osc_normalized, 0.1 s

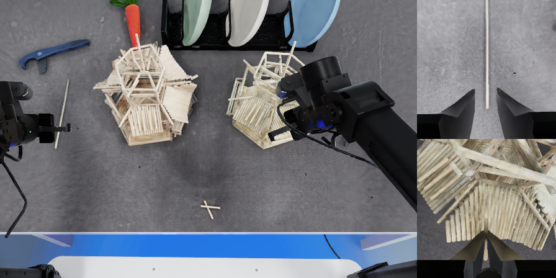R 335 -183 137, 32 15 -94, 40 -91 0, 3. L 349 364 85, 49 -1 -87, -1 -100 0, 21. Camera -3 10 848, 39 -2 -92, 0 -100 2

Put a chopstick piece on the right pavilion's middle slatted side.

[-0.004, 0.002, -0.001, 0.000, 0.000, 0.000, 1.00, 0.000, 0.000, 0.000, 0.000, 0.000, 0.000, 0.52]
